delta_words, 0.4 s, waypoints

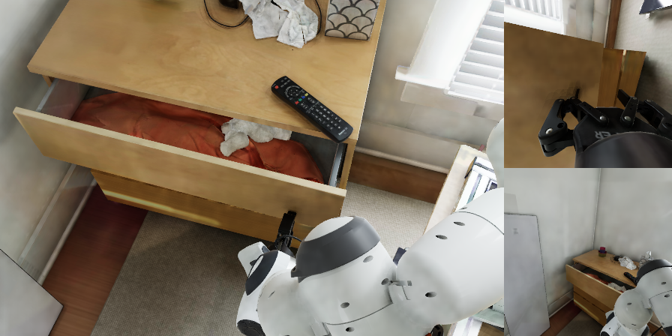R 95 1200 532, 27 46 85, -10 89 -45, 88. Camera 963, 0 86 51, 100 0 0

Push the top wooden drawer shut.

R right 3 down 8 away 75 tipaway 5 ccw 1 tipleft 1
